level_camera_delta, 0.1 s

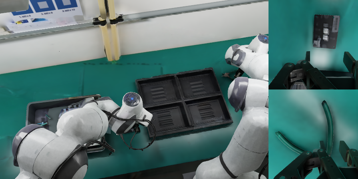R 598 1218 655, 0 100 -4, -62 -3 -78, 32. L 1 1215 367, 3 100 -1, -27 2 96, 64. Camera 1260, 0 90 43, 100 0 0

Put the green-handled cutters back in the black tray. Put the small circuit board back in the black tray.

R499494496504499500500 L482497494501502503499
